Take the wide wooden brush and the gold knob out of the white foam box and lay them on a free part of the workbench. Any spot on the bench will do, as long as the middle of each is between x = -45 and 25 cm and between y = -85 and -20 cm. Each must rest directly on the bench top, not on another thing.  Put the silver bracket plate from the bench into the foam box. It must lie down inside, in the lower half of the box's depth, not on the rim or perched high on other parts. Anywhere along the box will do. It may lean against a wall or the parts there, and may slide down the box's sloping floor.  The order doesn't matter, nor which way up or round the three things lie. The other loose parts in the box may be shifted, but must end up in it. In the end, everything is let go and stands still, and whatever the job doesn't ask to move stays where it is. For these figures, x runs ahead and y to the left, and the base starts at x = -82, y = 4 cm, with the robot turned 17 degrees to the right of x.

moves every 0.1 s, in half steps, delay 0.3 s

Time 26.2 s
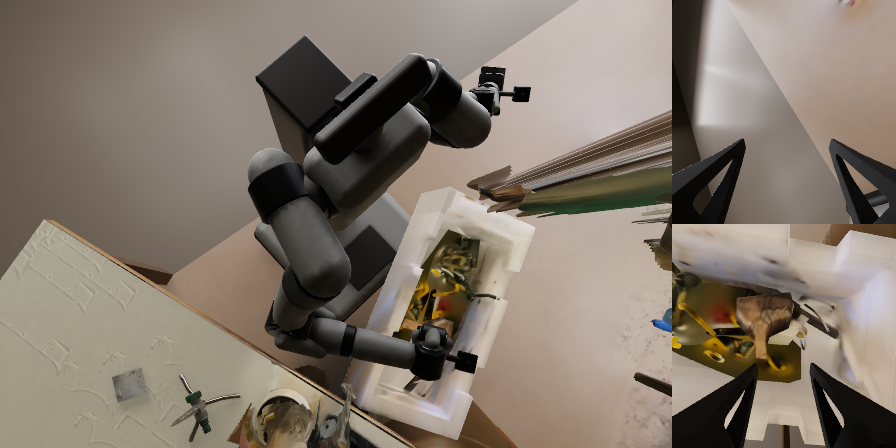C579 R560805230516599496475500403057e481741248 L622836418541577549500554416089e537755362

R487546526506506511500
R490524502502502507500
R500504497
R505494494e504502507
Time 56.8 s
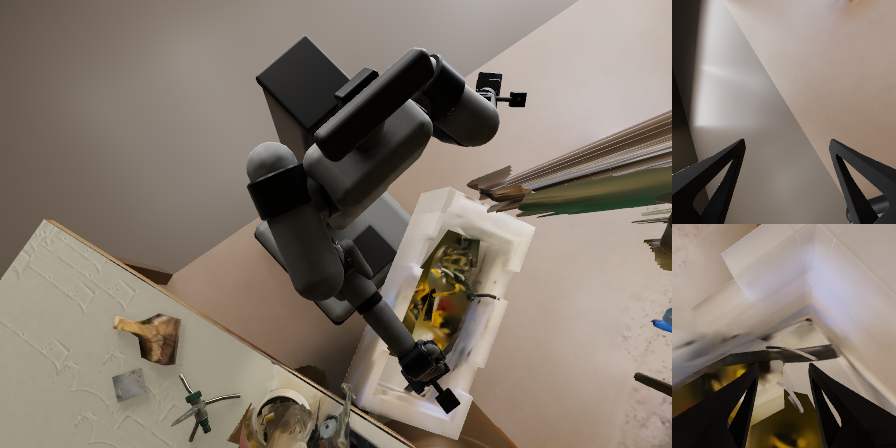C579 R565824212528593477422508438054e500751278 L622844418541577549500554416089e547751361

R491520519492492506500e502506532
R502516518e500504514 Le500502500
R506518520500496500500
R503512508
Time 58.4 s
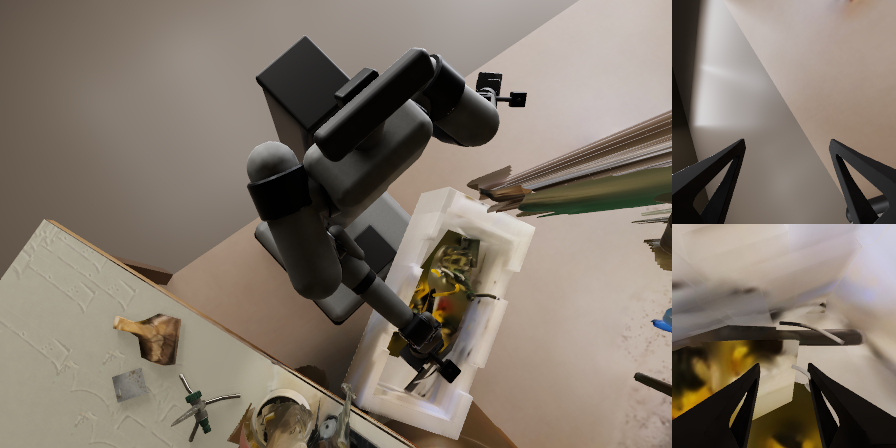C579 R563832222522592468431492428052e496753284 L622844418541577549500554416089e547751361

hold
hold
hold
hold
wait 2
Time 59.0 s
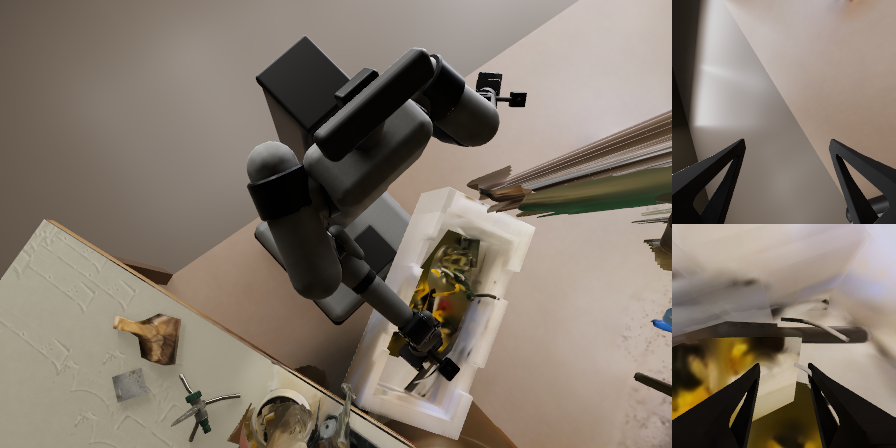C579 R562833222522592468431491428052e496753284 L622844418541577549500554416089e547751361

hold
R500508497
R503512494
R501510493
R504508487
R504510484
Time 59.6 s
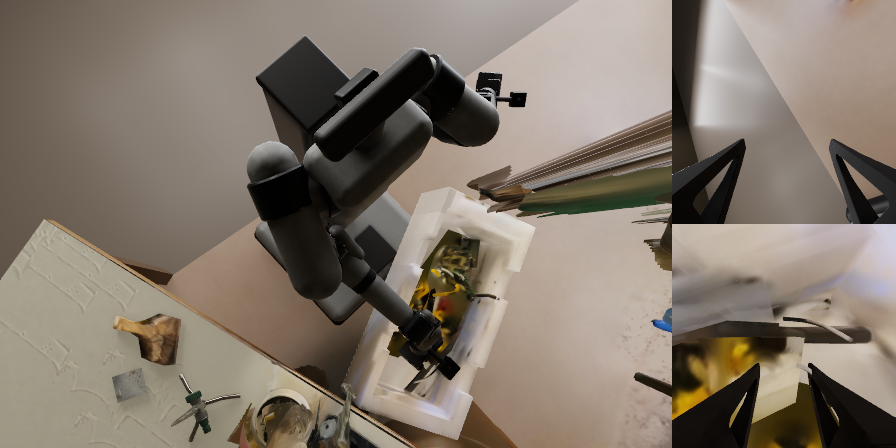C579 R563834223521592468432491427052e497753284 L622844418541577549500554416089e547751361

R501510490
R501510490
R504512490
R503510489
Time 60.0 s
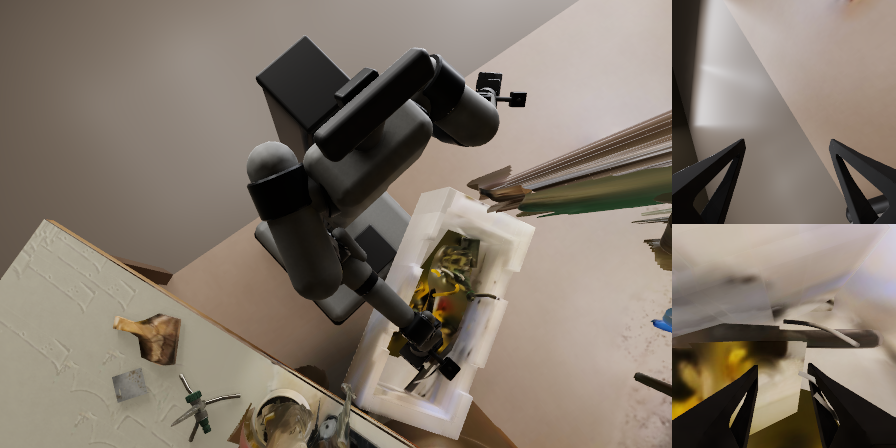C579 R563836222521592468432491427052e498752283 L622844418541577549500554416089e547751361

R504508490
R505510489499500499500e511500500
R503510491
R504512496
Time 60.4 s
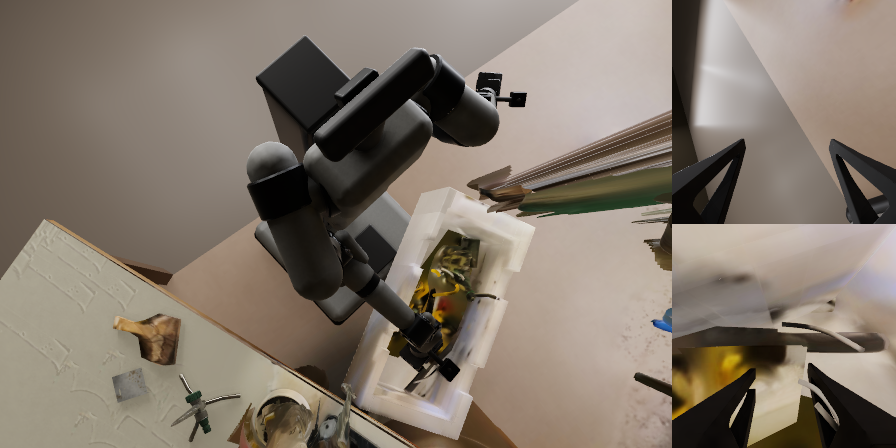C579 R563838221521592468432490428052e499752282 L622844418541577549500554416089e547751361

R506514494
R503510491
R505508491
R505512491
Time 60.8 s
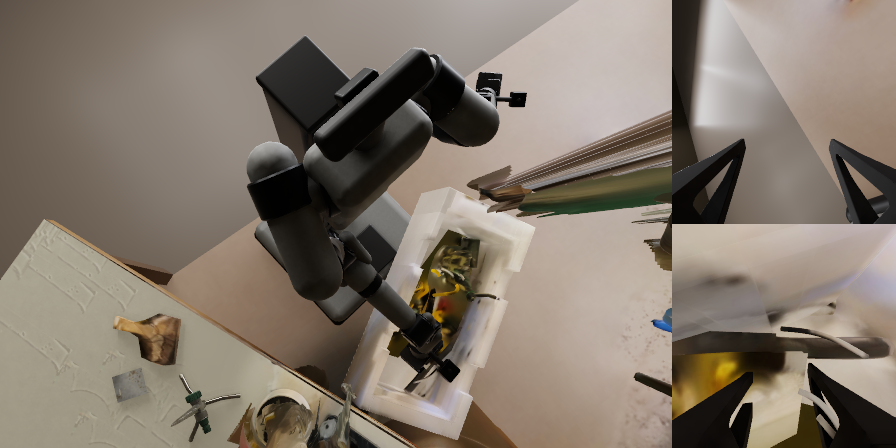C579 R564840220520592467432489428052e501751281 L622844418541577549500554416089e547751361

R504512493
R507510490e517498502
R510510490e523496502
R511506491
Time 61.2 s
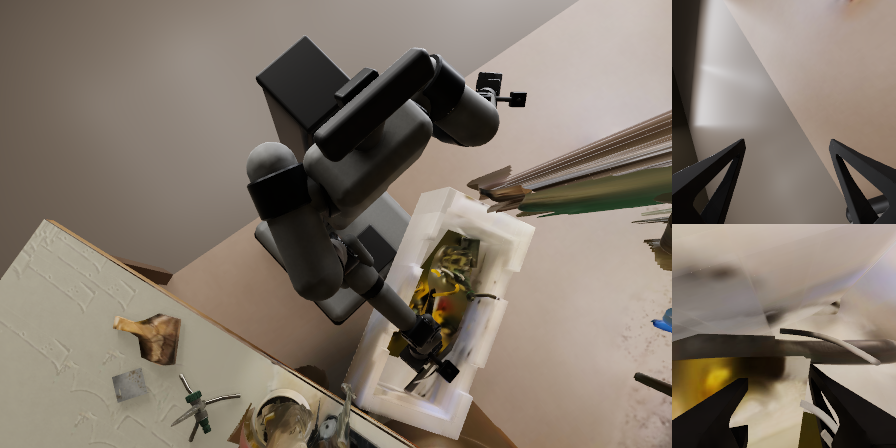C579 R564843219520592467432489428052e503751280 L622844418541577549500554416089e547751361

R500500500500500500500
R500500500
hold
hold
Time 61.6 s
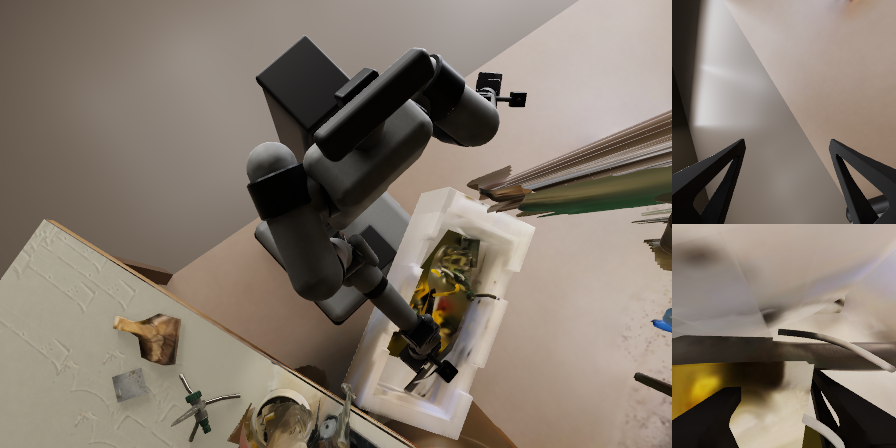C579 R563845219519592467432489428052e506750280 L622844418541577549500554416089e547751361

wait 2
R500502500503500497489
R501500501504500498489
R501502499504500498494
R504502496506500497500
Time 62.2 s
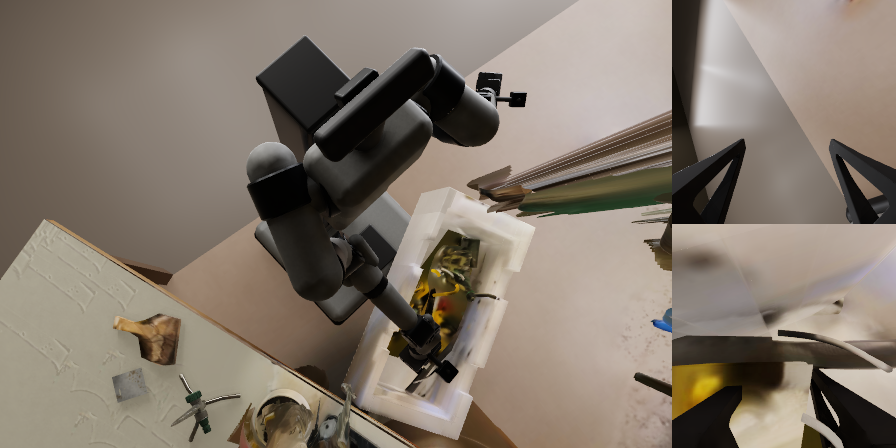C579 R564845219519592467432488428050e506750280 L622844418541577549500554416089e547751361

R505502491
R507502490e514498500
R500500500500500500500
R500500500
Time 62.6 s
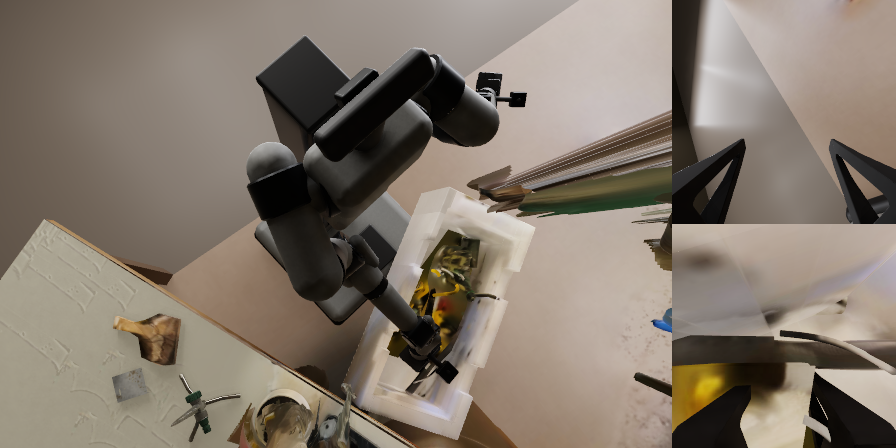C579 R564845219520593469432491427041e506750280 L622844418541577549500554416089e547751361

hold
hold
hold
hold
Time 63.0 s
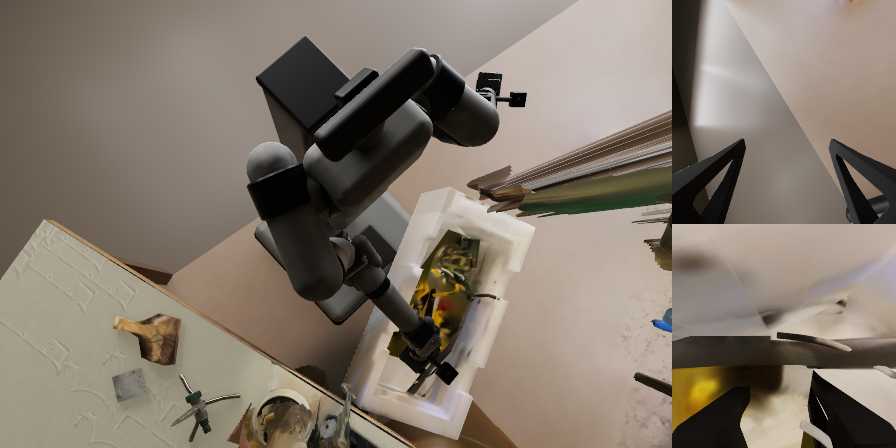C579 R564845218520593470432491427041e507750280 L622844418541577549500554416089e547751361

hold
R499490499504496498500
R496478496508494497500
R491474497510494498500
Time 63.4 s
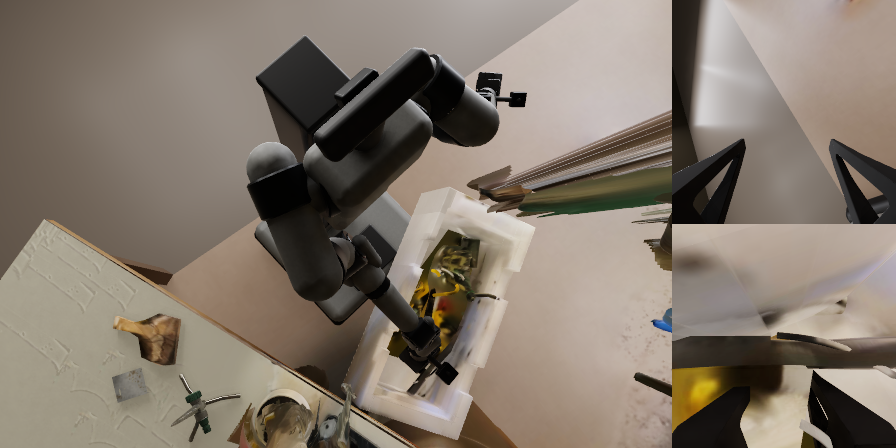C579 R564845218520593470432491427041e507750280 L622844418541577549500554416089e547751361

R486478498511494500500
R487478502511490503500
R484476502511486503500
R484466496516478507500
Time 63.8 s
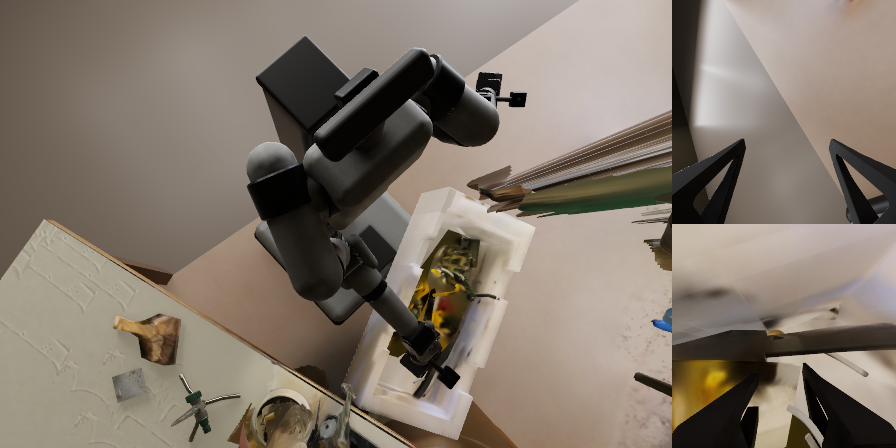C579 R564840217523594474435495424041e504751280 L622844418541577549500554416089e547751361

R481452488519470509500
R488446475512464511500
R491450472506462511500
R492464479505458513500
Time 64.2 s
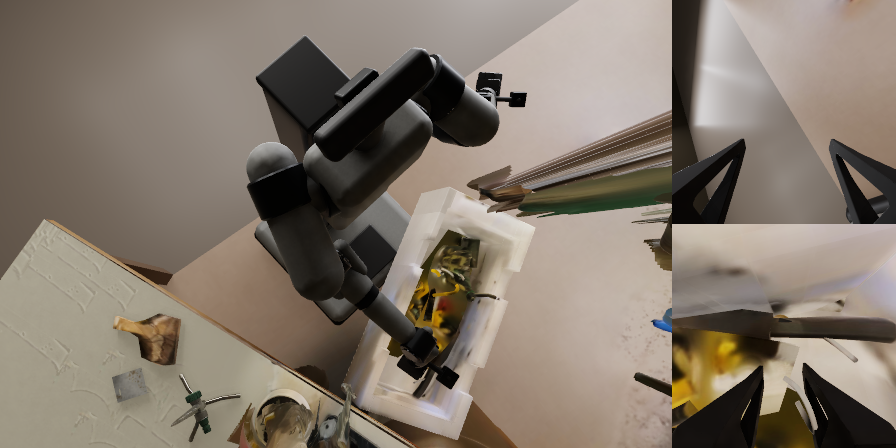C579 R561835220522597489446502416041e498751274 L622844418541577549500554416089e547751361

R492472479500456514500
R495472473496454513500
R495474473496454513500
R496474469496456513500
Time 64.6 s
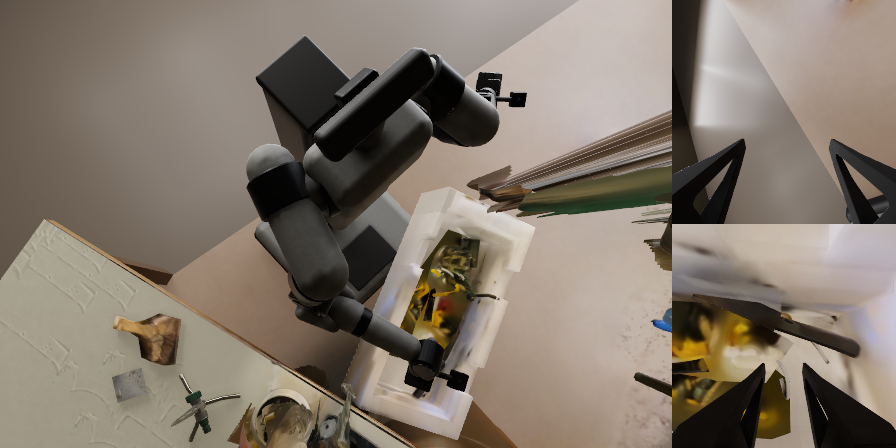C579 R561826217517599499472504404041e492745258 L622844418541577549500554416089e547751361

R498472465495456511500
R498480468493454510500
R495492473492456512500
R491500478492456512500
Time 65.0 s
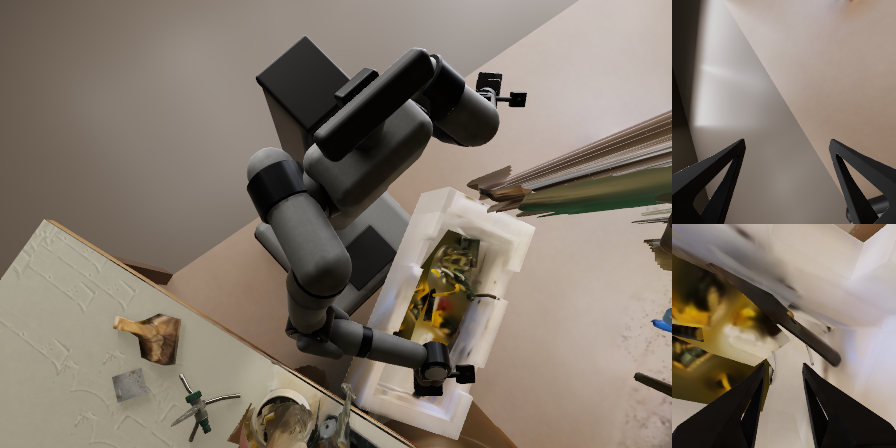C579 R562821214509600503506502400041e491735245 L622844418541577549500554416089e547751361

R492502479492456509500
R492502476490456510500
R491506478490456510500
R492506482492460509500
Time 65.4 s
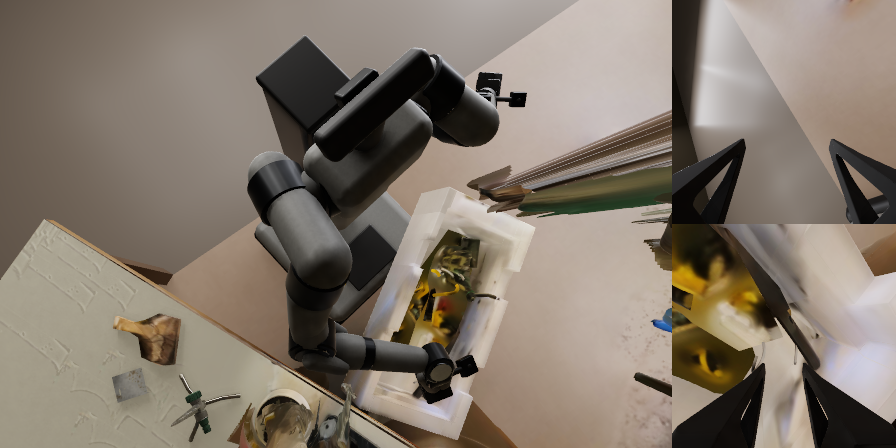C579 R562820211502600499539499408041e492727238 L622844418541577549500554416089e547751361

R492508482493466507500
R491518483495474509500
R491526486496482507500
R496518496497492503500
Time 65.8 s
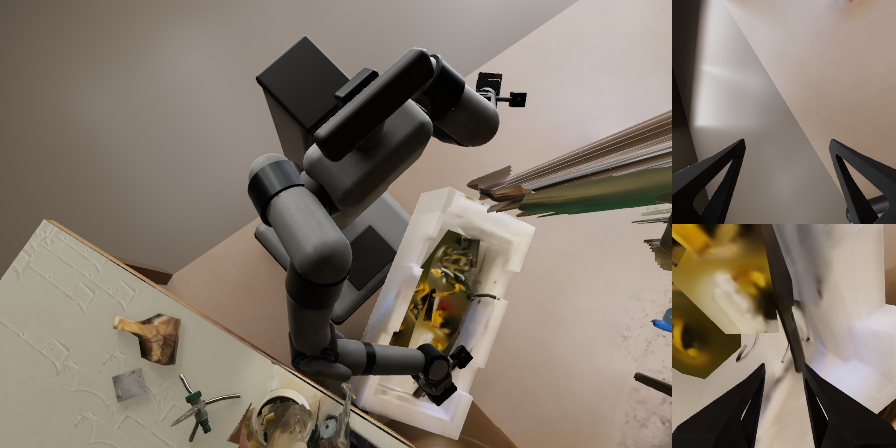C579 R562821209498600494565496424041e494722235 L622844418541577549500554416089e547751361

R503506503
hold
hold
R503502497501496501500
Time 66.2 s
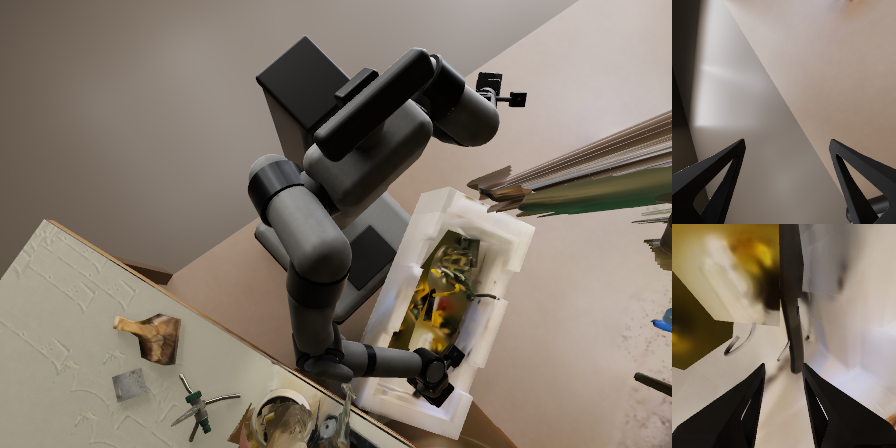C579 R560825206495599491573497432041e495722235 L622844418541577549500554416089e547751361

R506504497503492503500
R511504494503486503500
R512500490504484504500
R512498490503490503500
R514496488501490501500
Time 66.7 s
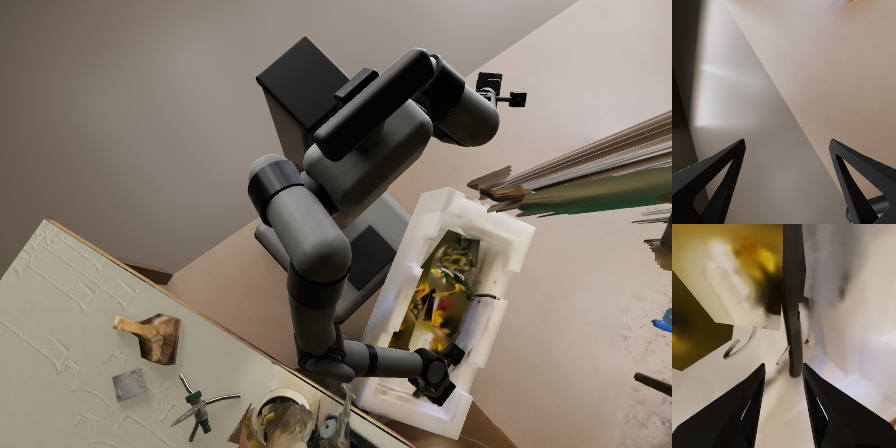C579 R561826207495600492577499436041e496722235 L622844418541577549500554416089e547751361

R512500490503486503500
R510500490503490503500
R510498490503494503500
R508498494503494503500
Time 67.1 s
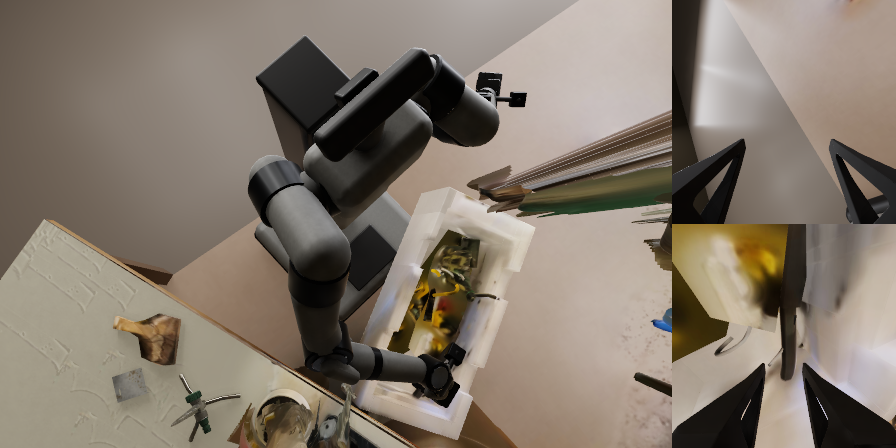C579 R563826206494600493583501444041e500721235 L622844418541577549500554416089e547751361

R503498494
R501498496
R500498494
R500500494
